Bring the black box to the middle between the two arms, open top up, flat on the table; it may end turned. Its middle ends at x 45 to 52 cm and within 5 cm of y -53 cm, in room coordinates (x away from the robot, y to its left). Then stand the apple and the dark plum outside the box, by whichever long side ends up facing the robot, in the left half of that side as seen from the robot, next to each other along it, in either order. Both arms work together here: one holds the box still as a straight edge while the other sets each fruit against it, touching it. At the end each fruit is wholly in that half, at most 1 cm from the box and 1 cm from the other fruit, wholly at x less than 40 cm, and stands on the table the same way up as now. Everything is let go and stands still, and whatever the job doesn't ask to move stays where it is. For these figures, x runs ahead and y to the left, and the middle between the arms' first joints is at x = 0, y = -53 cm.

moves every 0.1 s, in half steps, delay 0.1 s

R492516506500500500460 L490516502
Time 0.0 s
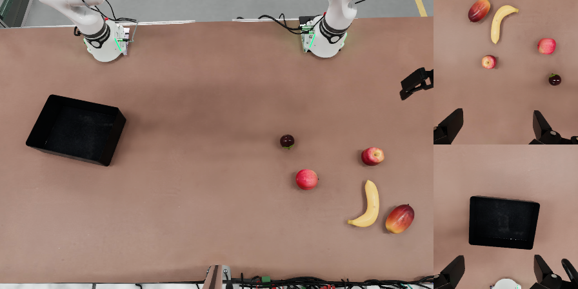C571 R347640336498599510401497510090e359595443 L621644330506600503400506496090e623594445

R486530510498502500460 L480530504498500500500
R472558520498502498460 L462556510496500502500
R458580532496504498472 L446578514494500502500
R444604548494504496489 L422608528492500502500
R436620564492504496495 L406630540488500504500
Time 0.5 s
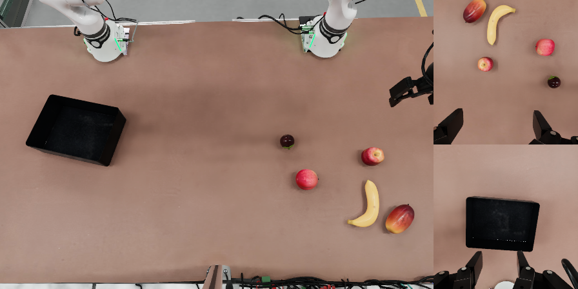C571 R344649336498599511401497512047e358595445 L617652328506600502400506497090e622594446

R434632574490504494500 L396644550488500504500
R434636578488504494500 L394650558486498504500
R438636578488504494500 L398650560486498506500
R440634576488504494500 L400648558486498506500
R442634574488504494500 L402646554486498506500
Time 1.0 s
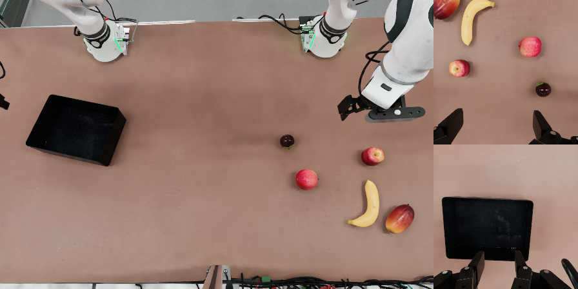C571 R331674345500600508401499517044e357593455 L598680332505600496400505498090e620593452

R442632570488504494500 L402646552486498506500
R442632568488504492500 L402644548488498506500
R444630566488504492500 L402646544488500506500
R446630562488504492500 L404650536488500504500
R450630556488506492500 L406656528486500502500
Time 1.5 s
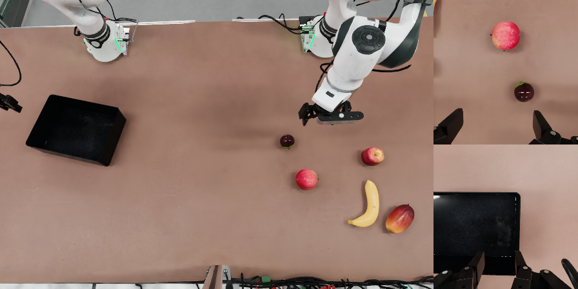C571 R318701356503600504402502521044e355592458 L579709340501599488400501498090e618593451

R462620542490504492500 L426642518490500500500
R470612530492502494500 L444626512494500500500
R480594514494500496500 L466598504
R488580504 L482576498
R492560500 L490552496
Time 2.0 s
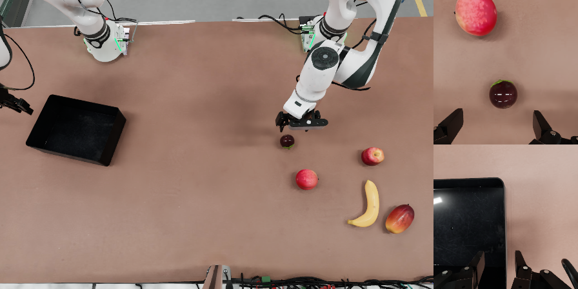C571 R311722364506600500403505523044e353593455 L567734345500599484400500499090e614597438

R494544498 L494536494
R496526498 L498518494
R496512498 L500506492
R498502498 L500500492
L500498492
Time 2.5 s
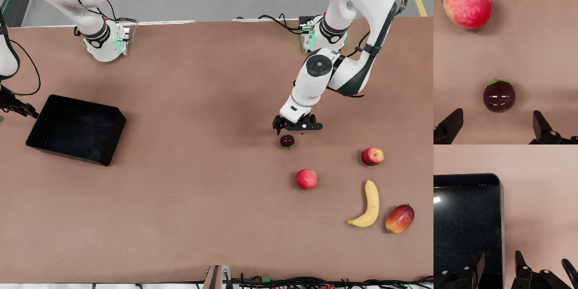C571 R311729364505600501403505523044e352594449 L566740345500599485400500499090e612599433

L500498492
L500498492
L500498494
hold
hold
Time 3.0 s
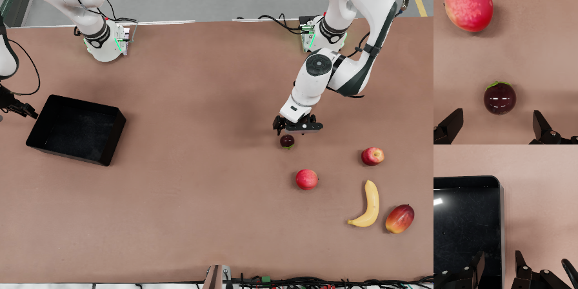C571 R310729363506600499403506522044e352594449 L566740344501599483400500498090e612599433

hold
hold
hold
hold
hold
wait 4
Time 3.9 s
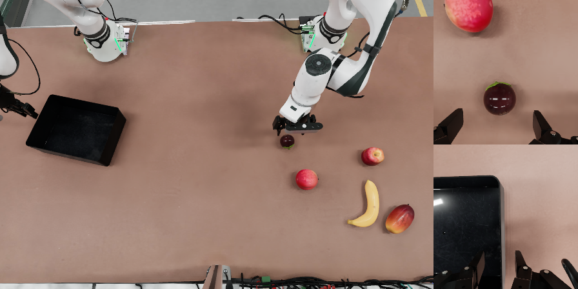C571 R310729363506600498403507522044e352594450 L566740344501599483400501498090e612599433

hold
hold
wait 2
R500518500 L502516496
R502534502 L504530494
R504548502 L504546492
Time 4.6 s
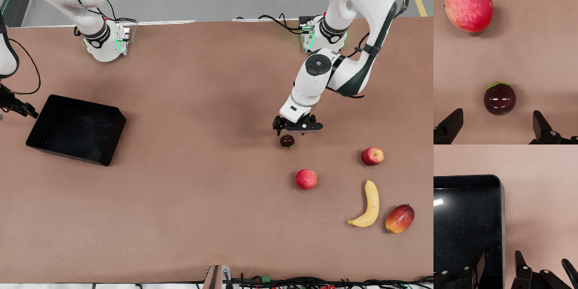C571 R311729364507600498403507522044e352594450 L566740344501598483400501499090e612599432

R502560500 L504556492
R500568496 L500562492
R500574492 L498562492
R498570490 L496554492
R498564488 L494548492
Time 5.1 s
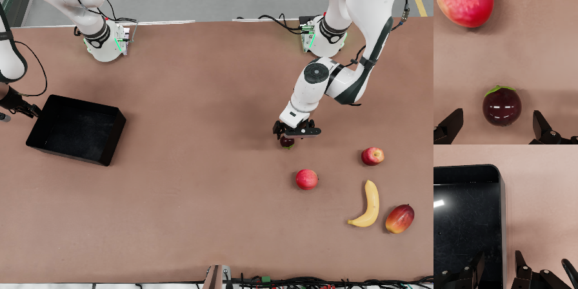C571 R312737365507600497403508523044e351595446 L568750343501598483400501499090e611603426

R498554488 L494536492
R498546488 L496528492
R498536488 L496520494
R498532488 L498516494
R498524488 L498510496
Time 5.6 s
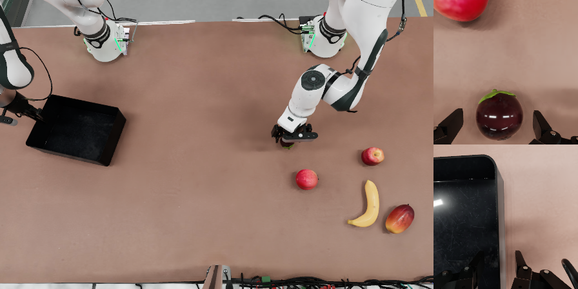C571 R312744365507600498403507523044e351596440 L568756342501599483400501499090e609606421

R498520488 L498506498
R496518488 L496502498
R496516488
R496516488
R498516488
R498512488
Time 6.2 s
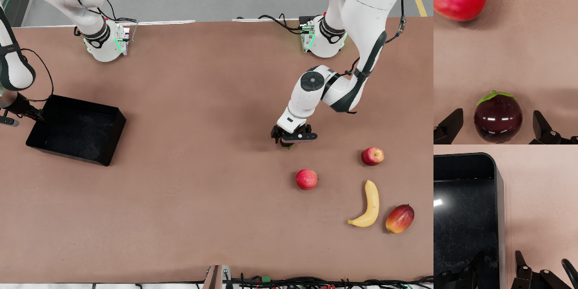C571 R312745365507600498403507523044e350597439 L567757342501599483400501499090e609607420

R496508490
R496502494
R498498498
R500496500
R502496502
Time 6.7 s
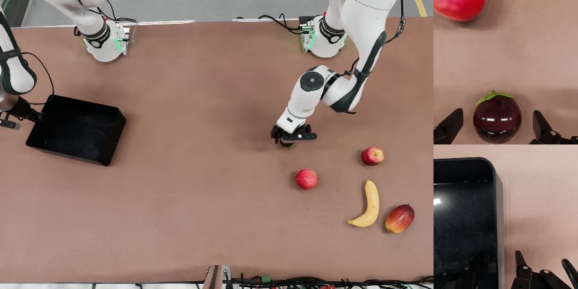C571 R312747363506600499403506522044e350598436 L567757342501599483400501498090e609607420

R502496504
R502496504
R502496504
R502496504
R502496504
R502496504
R502496504
R502496504
R502496504
R502496504
R502496504
R502496504
R502498506
R502498506
R502500506
hold
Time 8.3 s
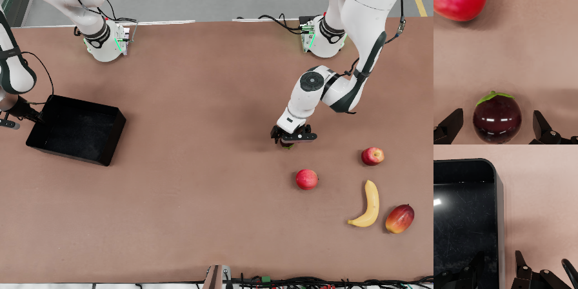C571 R312747363506600498403506522044e350598436 L567757342501599483400501498090e609607420

hold
R498500500500500500460 L500500500500500500460
R498500500500500500460 L500500500500500500460
R498500500500500500460 L500500500500500500460
R500500500500500500474 L500500500500500500460
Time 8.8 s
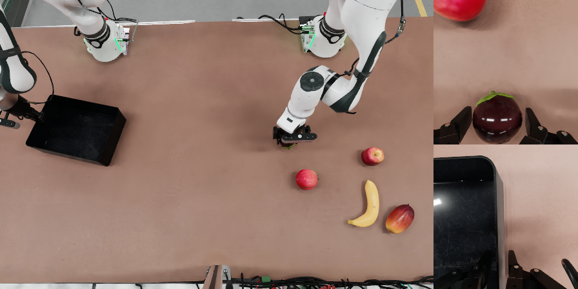C571 R312747364506600498403507522018e350598437 L567757342501599483400501498066e609607420

R500500500500500500490 L502500500500500500460
R500500498500500500495 L502500500500500500460
R500500498500500500495 L502500500500500500460
R500500498500500500495
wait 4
R502486498 L500486502
R504472498 L500472504
R520448496 L498448514
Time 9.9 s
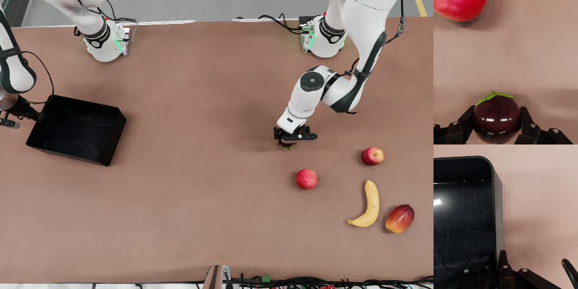C571 R312746364506600498403507522005e350597437 L567757342501599483400501498060e609606421

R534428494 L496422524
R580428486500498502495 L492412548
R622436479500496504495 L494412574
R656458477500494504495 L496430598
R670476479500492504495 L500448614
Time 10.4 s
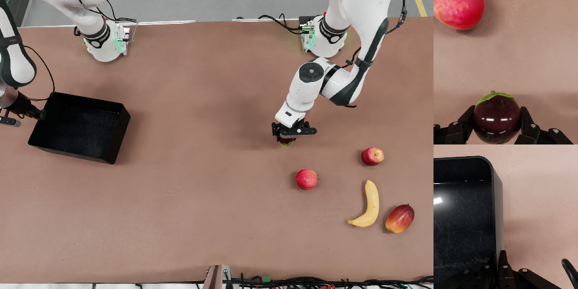C571 R323738361508600498402508520005e353595444 L564747344500598481400500498060e610602427

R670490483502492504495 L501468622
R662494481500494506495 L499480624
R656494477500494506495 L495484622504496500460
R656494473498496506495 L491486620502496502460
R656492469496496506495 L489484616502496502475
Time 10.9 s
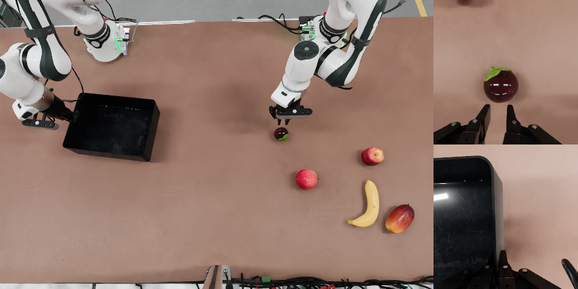C571 R356736358508600501401508512005e359594448 L561744361501598482400501500018e611597438

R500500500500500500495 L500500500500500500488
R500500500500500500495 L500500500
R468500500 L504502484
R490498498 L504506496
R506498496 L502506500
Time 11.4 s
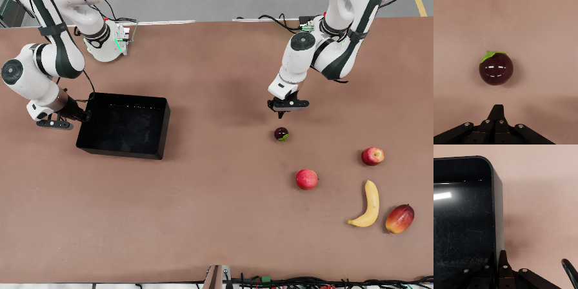C571 R365737359508600502401508511005e361594448 L559743366501598482400501500000e611596442

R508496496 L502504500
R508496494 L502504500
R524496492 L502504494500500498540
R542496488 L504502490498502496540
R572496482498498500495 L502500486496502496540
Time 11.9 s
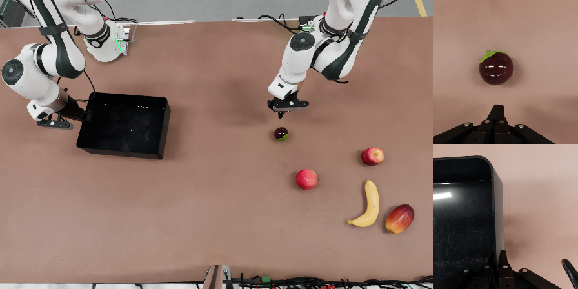C571 R366737359508600502401508510005e361594448 L559744366501598482400501500007e611596442

R596494476 L502498484494502494540
R630494465498500502495 L504498482494500494540
R654496455496500502495 L504498482494500494540
R670500449498498502495 L506498482496502492536
R674506445498498502495 L504498484496502492522
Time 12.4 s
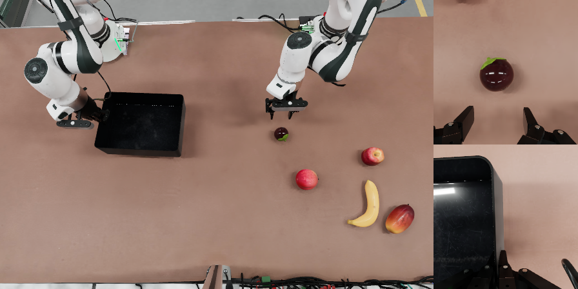C571 R386734357508600501400508505005e364594447 L560743364503597477400504502074e611596441

R672512443498498504495 L504498484494502492509
R670514441 L504496484494502492500
R668516439500498506495 L504496484494500490500
R670514439500498504495 L504496484494500490500
R672514439500498504495 L502496484494502490500
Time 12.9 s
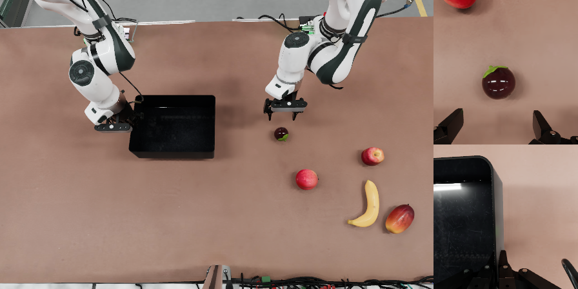C571 R418733352507600500400507501005e372597438 L560743361506596473400507503089e611597440

R674516439 L502496484494502490500
R658520443 L502496484494502490500
R642522445 L502496482494502488500
R608538452 L502496482492502488500
R580550456498504504495 L500496482492502488500
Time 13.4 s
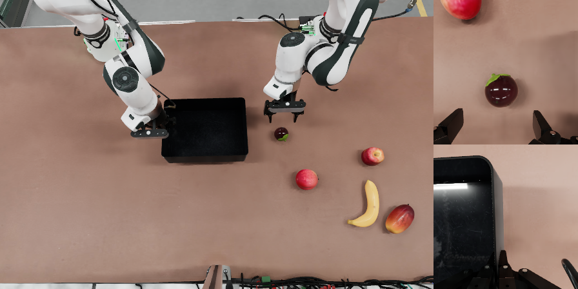C571 R447733346507600500400507498005e381604428 L561742358510594468401512505089e611597439

R548558464498504504495 L500496482492502490500
R528560472498504504495 L500496482492502490500
R516554474498506504495 L502494480492502490500
R514546474496506502495 L502494480492502490500
R514538474494506502495 L500496486494500492500
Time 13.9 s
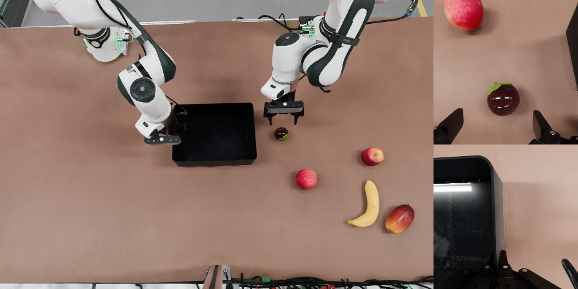C571 R453740345506600503400506498005e385609421 L561741354513592463402517506089e610597438

R514532474494504500495 L500496492498500494500
R512530476494504500495 L500498496
R512528476492504500495
R512528476492504500495
R512528476492504500495
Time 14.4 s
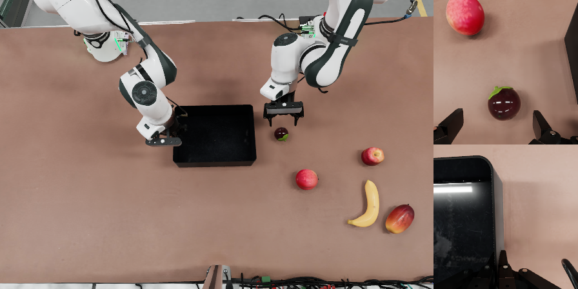C571 R453743345506600503400506498005e386611419 L561741353515591462402518506089e609598437

R510528478494504502495
R510528480494504502495
R510528480494504502495
R510528480494504500495
R510532480494504500495
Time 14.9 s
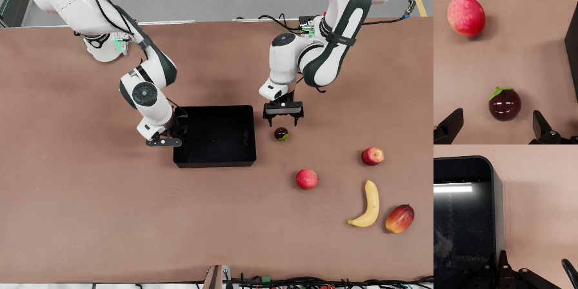C571 R453744344506600503400506498005e386611419 L561741353516591461402520506089e609598437

R510534480494504502495
R508532482494504502495
R508530482494504502495
R510528482494504502495
R510528482494504502495
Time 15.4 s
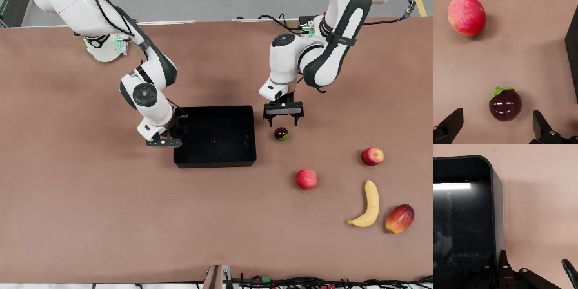C571 R453745344506600502400506498005e387612418 L561741353516591462402520506089e609598437

R510528482494504502495
R510524484496506500495
R508518488
R506514490
R504514494
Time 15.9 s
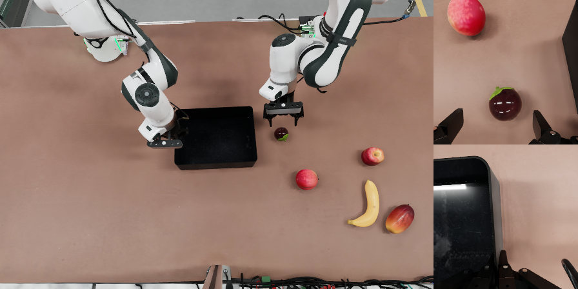C571 R454746343505600500400505500005e387613418 L561741353516591462402520506089e609598437

R504514496
R502514498
R502514498
R502514498 L500514498
R502514498 L502530496
R502514498 L502544492
R502514498 L502554486
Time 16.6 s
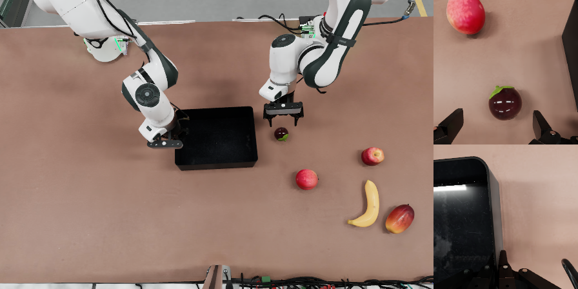C571 R454746342505600500400505500005e387613418 L562742353517591463402520506089e609598436

R502514498 L500560482
R502514498 L498560480
R502514498 L496556480
R502514498 L496550482
R502514498 L494540484
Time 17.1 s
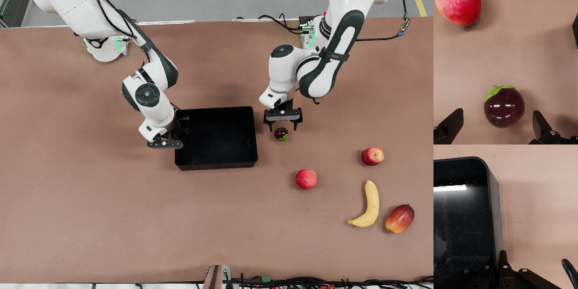C571 R454746342505600500400505500005e387613418 L563752352518591464402521506089e606602429

R502514498 L494532486
R502514498 L492522488494500504500
R502514498 L492516488494500504500
R502514498 L492510490
R502514498 L494506492
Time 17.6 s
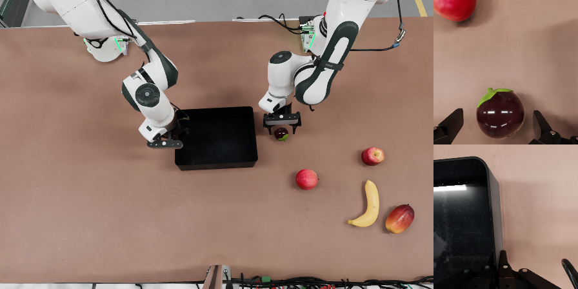C571 R454746342505600500400505500005e388613418 L563757351518591463402521506089e604605424

R502514498 L494504494
R502514498 L496504494
R502514498 L496504494
R502514498 L496504494
R502514498 L496504496
R502514498 L496502498
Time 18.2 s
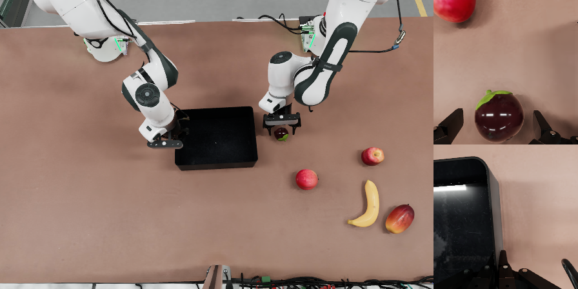C571 R454746342505600500400505500005e388613418 L563757350517591462402520506089e604606424

R502514498
R502514498
R502514498
R502514498
R502514498
R502514498 L502500500500500500460
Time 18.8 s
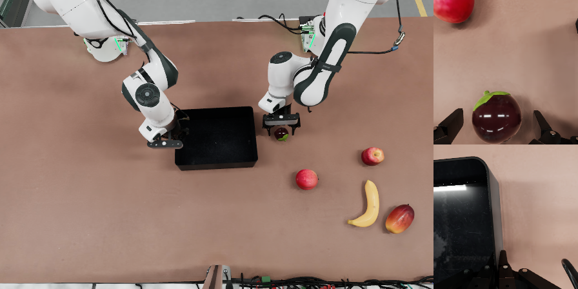C571 R454746342505600500400505500005e388613418 L562757350516591461402520506089e604606424

R502514498 L500500500500500500460
R502514498 L500500500500500500460
R502514498 L500500502500500500460
R502514498 L500500502500500500460
R502514498 L500500502500500500460
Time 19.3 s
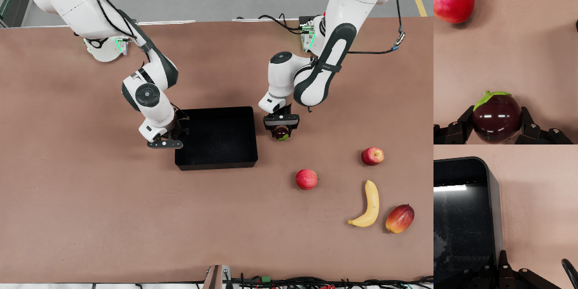C571 R454746342505600500400505500005e388613418 L562757350516591461402520506060e604606424

R502514498 L500500502500500500460
R502514498
R502514498
R502514498
R502514498
R502514498 L500486502
R502514498 L500472504
R502514498 L498444516
R502514498 L498418526
R502514498 L494406564512498506490
R502514498 L500402602522494514490
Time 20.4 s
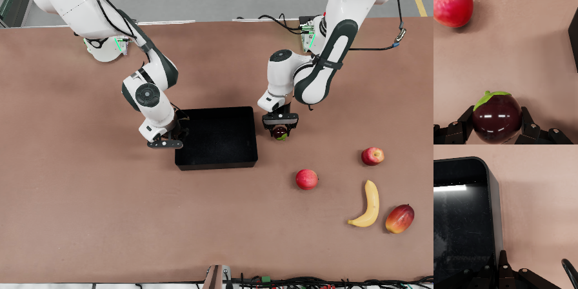C571 R454746342505600500400505500005e388613418 L560754350514591462402518505060e605604427

R502514498 L507424636528492520490
R502514498 L513446654530492524490
R502514498 L513468656530492524490
R502514498 L509480652530492524490
R502514498 L487484638528492526490
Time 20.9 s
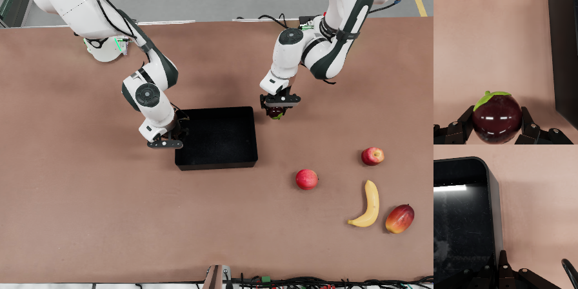C571 R454746342505600500400505500005e388613418 L555744372502598481400503501060e610596443

R502514498 L463484630528494526490
R502514498 L420484604518496518490
R502514498 L386482584510500510490
R502514498 L360484553504500504490
R502514498 L342486529
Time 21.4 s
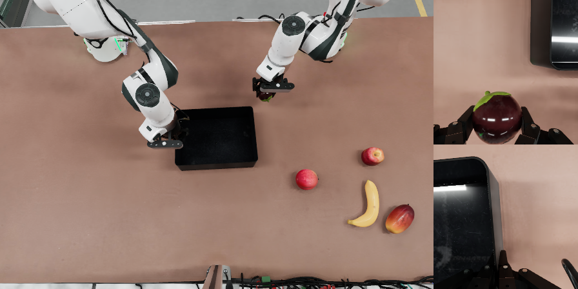C571 R454746342505600500400505500005e388613418 L542743392491599493401490498060e609594451

R502514498 L354498505
R502514498 L368508489508500498490
R502514498 L396518480508500498490
R502514498 L416520478508500498490
R502514498 L440518482506500498490
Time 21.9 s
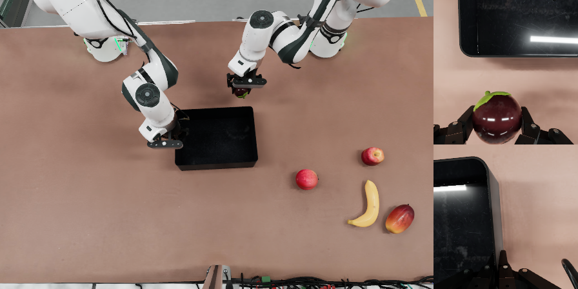C571 R454746342505600500400505500005e388613418 L518740393489599493401488497060e602597444

R502514498 L456514486
R500514498 L476506490
R500514498 L490502494
R500514498
R500514498 L504498498
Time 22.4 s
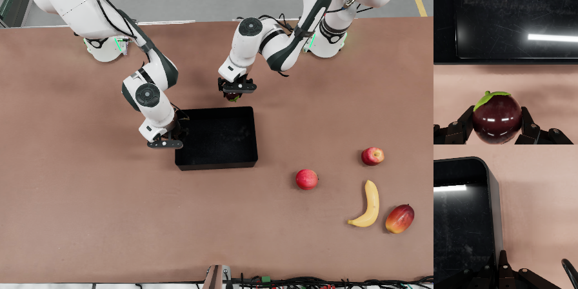C571 R454746342505600500400505500005e388613418 L510743391488599495401488497060e597601438

R500514498 L504498500
R500514498 L504498500
R500514498
R500514498
R500514498
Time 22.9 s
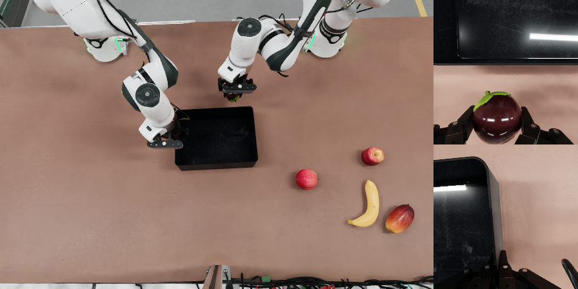C571 R454746342505600500400505500005e388613418 L511743391489599495401489497060e597601438

R502514498
R500514498
R500514498
R500514498 L492510496
R500514498 L484522490
R500514498 L478528488
R500514498 L472534486
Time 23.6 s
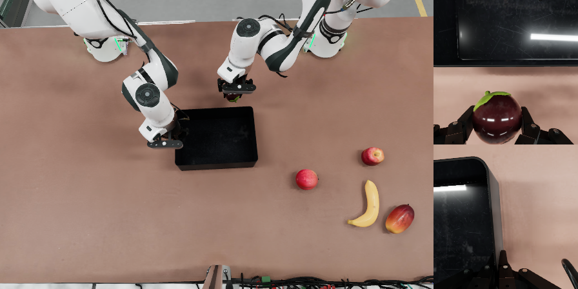C571 R454746342505600500400505500005e388613418 L510743390490599495401490497060e596602437

R500514498 L464542482
R500514498 L458546480
R502514498 L456546478
R500514498 L458544476
R500514498 L464538476
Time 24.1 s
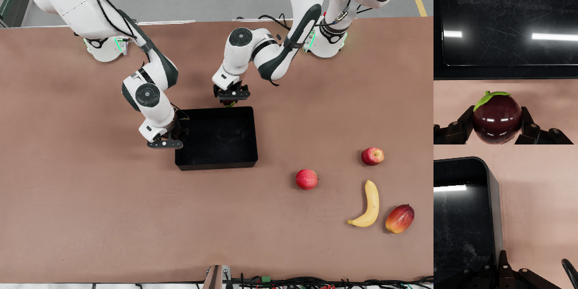C571 R454746342505600500400505500005e388613418 L506750387492600495400492497060e591606431

R500514498 L468532476
R500514498 L476524478
R500514498 L480518482
R502514498 L484514484
R500514498 L486512486
